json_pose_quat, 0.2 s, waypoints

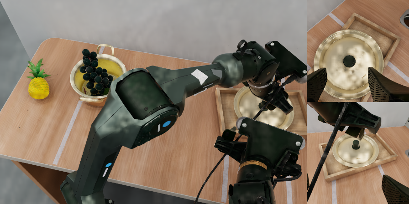R 207 -187 148, 82 -15 -56, -18 -98 0, 99. L 358 -213 126, 36 -36 -86, -71 -70 0, 57. Camera -130 -28 736, 54 13 -83, 22 -97 0
{"right": {"position": [0.207, -0.187, 0.148], "rotation": [0.042, 0.879, -0.078, 0.468], "gripper": 0.099}, "left": {"position": [0.358, -0.213, 0.126], "rotation": [0.101, 0.890, -0.373, 0.242], "gripper": 0.057}}

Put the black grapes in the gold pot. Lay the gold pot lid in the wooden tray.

{"left": {"position": [0.357, -0.211, 0.127], "rotation": [0.099, 0.891, -0.374, 0.238], "gripper": 0.058}}
